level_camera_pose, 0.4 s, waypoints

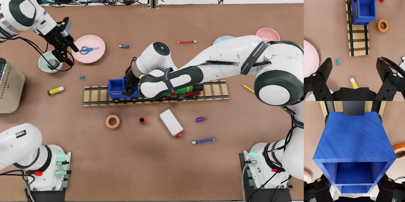R -150 929 436, -52 85 -5, 6 -3 -100, 73. L -361 790 518, 37 89 -25, -2 -26 -97, 87. Camera 1035, -1 93 36, 100 1 0
R462732359448585495506497400073 L410698380537589475498474403087

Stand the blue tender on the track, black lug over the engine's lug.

R462734359449586496506499400033
